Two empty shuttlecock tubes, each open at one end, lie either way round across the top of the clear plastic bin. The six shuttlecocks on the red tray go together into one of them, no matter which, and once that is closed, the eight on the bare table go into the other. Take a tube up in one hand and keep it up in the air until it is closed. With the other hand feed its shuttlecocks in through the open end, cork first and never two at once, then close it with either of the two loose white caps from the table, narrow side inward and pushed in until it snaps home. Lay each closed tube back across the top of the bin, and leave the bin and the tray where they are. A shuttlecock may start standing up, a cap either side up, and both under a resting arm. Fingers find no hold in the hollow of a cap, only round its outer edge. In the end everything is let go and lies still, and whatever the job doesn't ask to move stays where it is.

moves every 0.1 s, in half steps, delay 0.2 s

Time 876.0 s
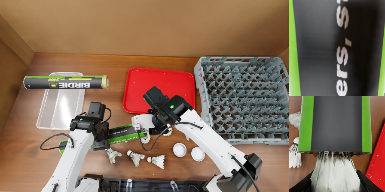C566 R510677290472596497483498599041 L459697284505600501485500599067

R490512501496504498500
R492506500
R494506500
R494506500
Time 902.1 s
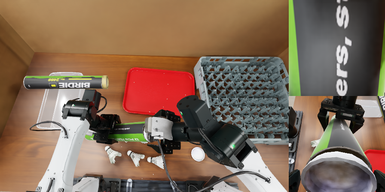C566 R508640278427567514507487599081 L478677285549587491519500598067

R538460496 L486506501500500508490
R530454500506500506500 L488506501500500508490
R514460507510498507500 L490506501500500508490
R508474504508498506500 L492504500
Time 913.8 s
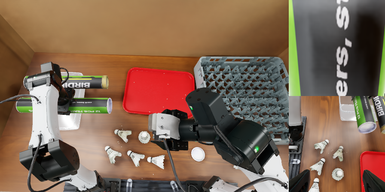C566 R510626276427567514507487599060 L415680317484599504504497600067

L466532498493498512490
L480536501497502510490
L486546497494502508490
L489546491492502504490
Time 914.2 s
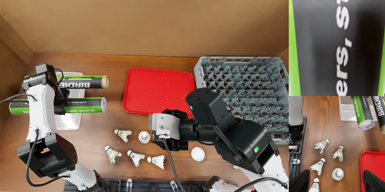C566 R510626276427567514507487599060 L408684318480598502500498600067

L489540491492500504490
L490534493492500506490
L490530493492500506490
L492530492494500506490
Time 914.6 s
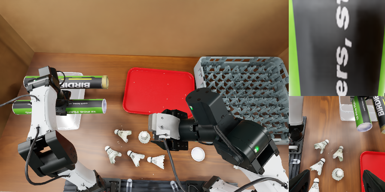C566 R510626276427567514507487599060 L408690319480598502501498600067

L492530492494500506490
L491530490492500506490
L491522490492500504490
L491518490494500506490
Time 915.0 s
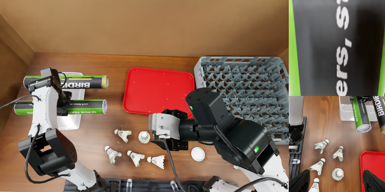C566 R510626276427567514507487599060 L408693319480598502501498600067

L491514490494500506490
L491512488494500506490
L491510488494500506490
L491510488494500506490
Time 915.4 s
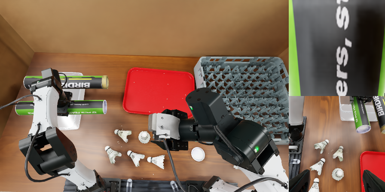C566 R510626276427567514507487599060 L408694319480598502501498600067

L494508492496500504490
L496504494
L496502498
hold
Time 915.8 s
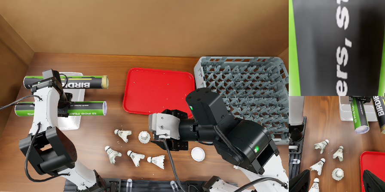C566 R510626276427567514507487599060 L407695318478598500501500600067

hold
L500498500500500500523
L500498500500500500523
L500498500500500500520
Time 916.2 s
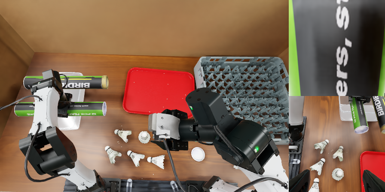C566 R510626276427567514507487599060 L406695318477597499501501600069

hold
L510454501
L516412501
L519374513506500502500
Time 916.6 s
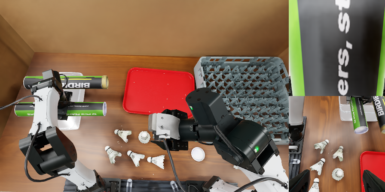C566 R510626276427567514507487599060 L406695317477597498501502600089

L519362521510500503500
L517408519510500501500
L511458519508498502500
L511496509
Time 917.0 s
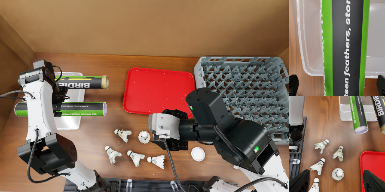C566 R510626276427567514507487599060 L408676316477597498502502600089

L510500507
L510496507
L510494507
L508496508
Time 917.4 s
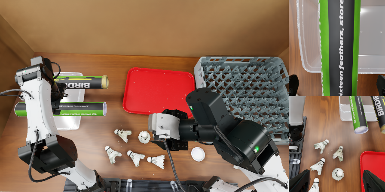C566 R510626276427567514507487599060 L408674317477597499501501600089

L504498506
hold
hold
hold
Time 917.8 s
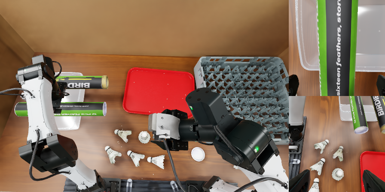C566 R510626276427567514507487599060 L409673318477597500501500600089

hold
R488528501494506494514 L507498528506502502500
R474554503487512491514 L511496556510502503500
R464582506481518485507 L516494575512500503500
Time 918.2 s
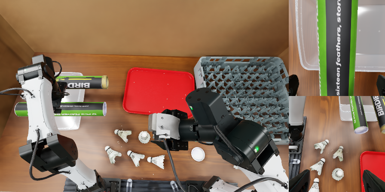C566 R510626276427567514507487599063 L409673319477597500500500600089

R474572499481516485500 L511498556510498501500
R476576499481518483500 L511500554510498501500
R474582497483520485500 L515496559512498503500
R470596494481522481500 L522496573514498503500
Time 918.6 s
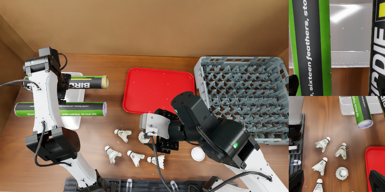C566 R505634277431572513512493599074 L411672329475597506502494600089

R480578493485520483500 L517502553510498501500
R482576491487520485500 L517504551510498501500
R481582489489522485500 L519502557514498503500
R481598483485524483500 L526502571516498503500
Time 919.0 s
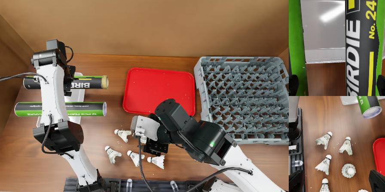C566 R501645276437577513519499598074 L415672340474596513502487599089

R489576487489520485500 L519504553512498503500
R491576484491522484500 L482512535508498502500
R489582481493522484500 L445514523506496502500
R491598474491524482500 L427518522506498502500
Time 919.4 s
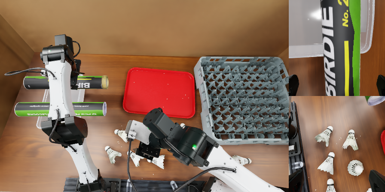C566 R497657274444582514529503596074 L420673350474595519503481598089

R497578482493520484500 L435518513
R501578480495522484500 L462512506
R501582476497524486500 L486502507502506500500
R504598468497526484500 L492498508504506500500
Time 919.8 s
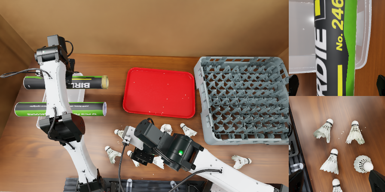C566 R495667271450585515536504593074 L411676352472594520500479598089

R509576478497522486500 L492498506
R513574479499522486500 L492498504
R513580477501524488500 L494500502
R518592467501524486500 L494500500
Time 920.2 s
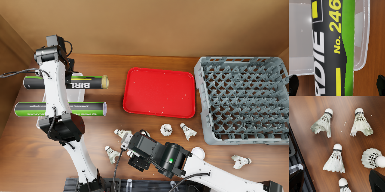C566 R494679266456588518544504590074 L411676353473594521501478598089

R521576475501522486500 L494500498
R517566485503518490500 L494500494
R512558493504514494500 L498500496
R516560493504510494500
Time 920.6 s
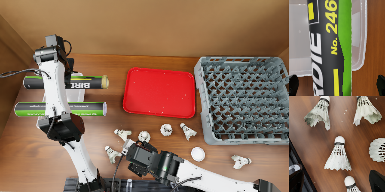C566 R495689262461590521552503585074 L410676353473594522502477597089

R516554491502506492500
R514546491502504492500
R512540491504504494500
R512536491504502494500
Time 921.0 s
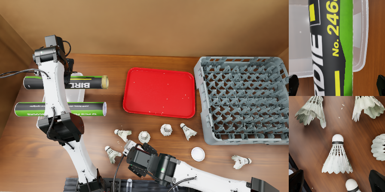C566 R496696262463590523556502583074 L410676353473594522502478598089

R514536491504502494500
R512536491504502494500
R512536491502502494500
R512530491502502494500
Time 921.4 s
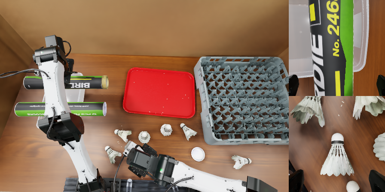C566 R496700262463590524557501582074 L410676353473594522502478598089

R512524491
R512520491
R512518491
R512518493
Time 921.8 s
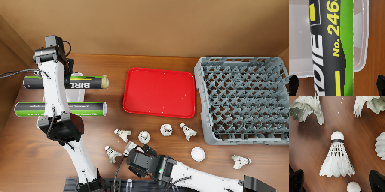C566 R496701262464590524557501582074 L410676353473594522502478598089

R510516493
R508512496
R504508498
R504504500
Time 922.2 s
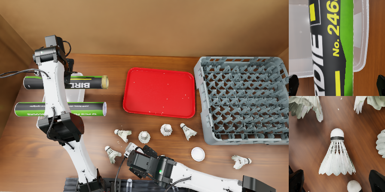C566 R497703261466591524557500582074 L410676353473594522502478598089

hold
hold
hold
L506526502494498498500
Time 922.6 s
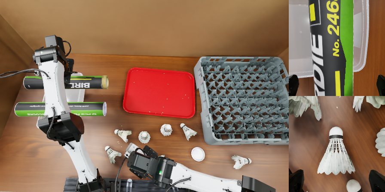C566 R497703261466591525557499582074 L410676353473594522502478598089

L512552505490498497500
L512568505486496495500
L510560507488496497500
L507566510488496497500
L503576510484498497500
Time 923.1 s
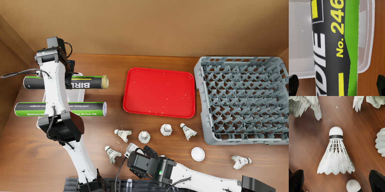C566 R497703261466591525557499582074 L411679353474595520501480598089

L498584508482498495500
L498580508484498497500
L496566508488498497500
L496556506490498497500
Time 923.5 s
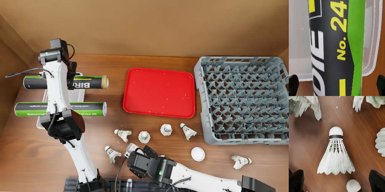C566 R497703261466591525557499582074 L411685353475596515501485599089

L496560506488498497500
L496564508488498497500
L496564508488498497500
L498552508490498497500
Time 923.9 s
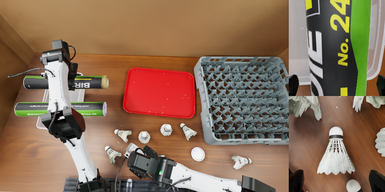C566 R497703261466591525557499582074 L411688353476596513500487599089

L498542508494500498500
L498534508
L498532506
L500532502494500498500
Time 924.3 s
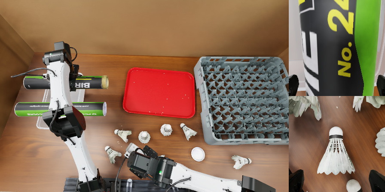C566 R497703261466591525557499582074 L411691354476596512500488599089

L500532502494500498500
L500532502494500498500
L500530502494500498500
L500520502
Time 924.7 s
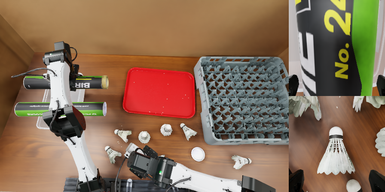C566 R497703261466591525557499582074 L411691354476596512500488599089

L500508502
L500496502
L500494502
L500494502
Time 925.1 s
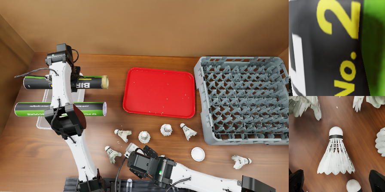C566 R497703261466591525557499582074 L411695354477597509500491600089

L500494502
L500494502
L500494502
L498494502
L498494502
L500494502
L500494502502500500460
L500494500502500500460
L500494500500498500460
L500494498500500500460
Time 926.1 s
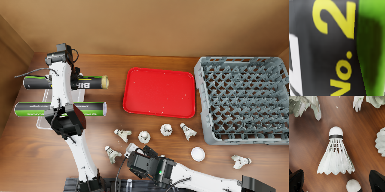C566 R497703261466591525557499582074 L411695354477597509500491600069

L498496500500500500460
L500502496
L501458486506500504490
L501414478514498505490
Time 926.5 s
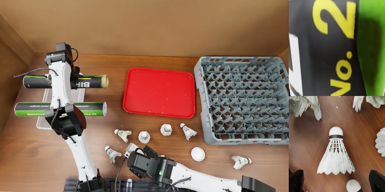C566 R497703261466591525557499582074 L411694355477597510500490599068

L485382451516498505490
L469354434518498507490
L456376420514496505490
L450412416506498504490
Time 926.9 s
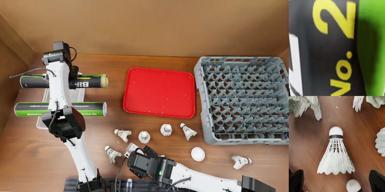C566 R497703261466591525557499582074 L411686352476596514500486599068

L456444416498500500490
L475468441
L479466439
L480458429500504498490
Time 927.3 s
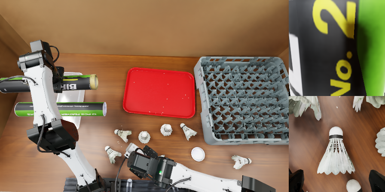C566 R497703261466591525557499582074 L402672339475595516495482598068

L474448415
L479452433
L486458431500504500490
L494466424
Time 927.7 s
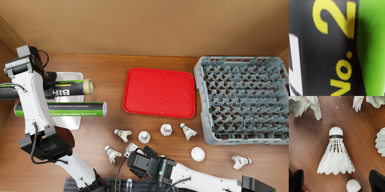C566 R497703261466591525557499582074 L398667330476596516494482598068

L489466410498504496490
L490466430
L496472428502504498490
L504486420500504496490
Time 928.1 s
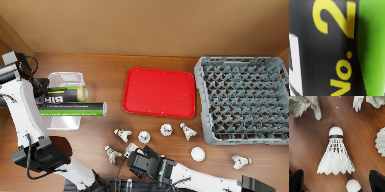C566 R497703261466591525557499582074 L396664320477596514493484598068

L503492406498502494490
L500486432
L503500436500504496490
L506522432498504492490
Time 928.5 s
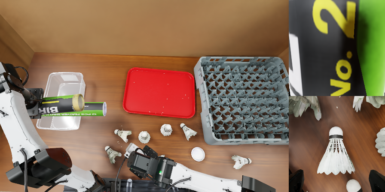C566 R497703261466591525557499582074 L395662307480597513491485599068

L504536420495502488490
L503520442498504494490
L508528454500504492490
L508544456499504490490
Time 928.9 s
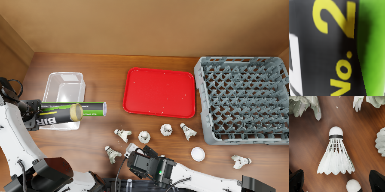C566 R497703261466591525557499582074 L395667296486599508488490599068

L509560443495502486490
L508542458495502490490
L516542463497504490490
L520548461499502490490
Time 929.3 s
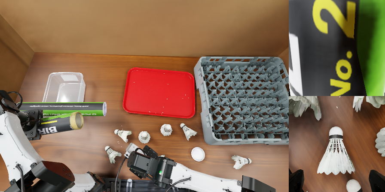C566 R497703261466591525557499582074 L396676289493600504487495599068

L524560453497500486490
L520544463499500490490
L520534469502502492490
L521528473504502494490
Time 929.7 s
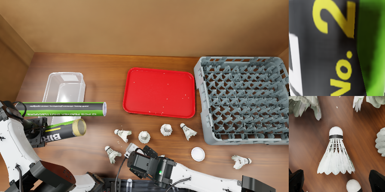C566 R497703261466591525557499582074 L398684284499600502486498599068

L521526473502502494490
L519524475502502494490
L517518479
L513514481504502496490
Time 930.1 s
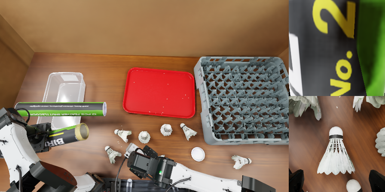C566 R497703261466591525557499582074 L401690280503600501485500599068

L513510483
L511512485502502498490
L513512485
L511512485502500498490
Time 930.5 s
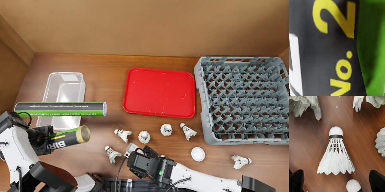C566 R497703261466591525557499582074 L402693278506600500485501599068

L509508486
L507504490
L506500494
L506500494
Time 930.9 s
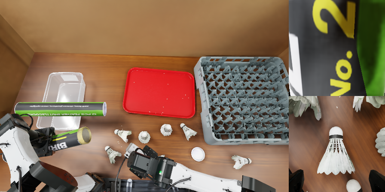C566 R497703261466591525557499582074 L403695276507600499484502599068

L506498494
L506498494
L504498496
L502500496
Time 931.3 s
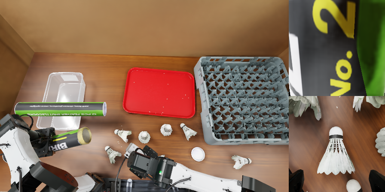C566 R497703261466591525557499582074 L403695276507600500484501599068

hold
hold
hold
hold
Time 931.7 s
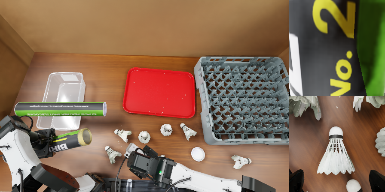C566 R497703261466591525557499582074 L404695276507600501485500599068

R498528498
R498552498
R504566496
R508556494498500494500
R506548494498500494500
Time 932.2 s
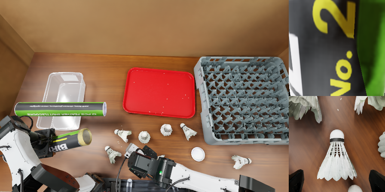C566 R496707261464589526557500582074 L404695276507600501485500599068

R500542496
R502544496
R506542494
R504536496
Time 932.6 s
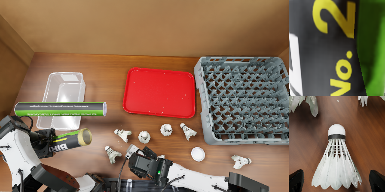C566 R497714261464590525557500582074 L404695276507600501485500599068

R502532496
R502532496
R502532496
R504532496
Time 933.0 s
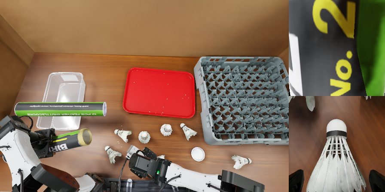C566 R497717260464590525557499582074 L404695276507600501485500599068

R504524496
R504518496
R502514496
R502514498
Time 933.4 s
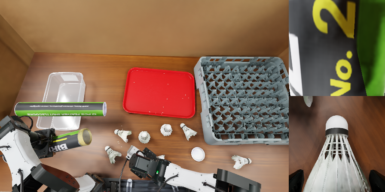C566 R497719260465590525557499582074 L404695276507600501485500599068

R502514498
R504512498
R502506498
hold
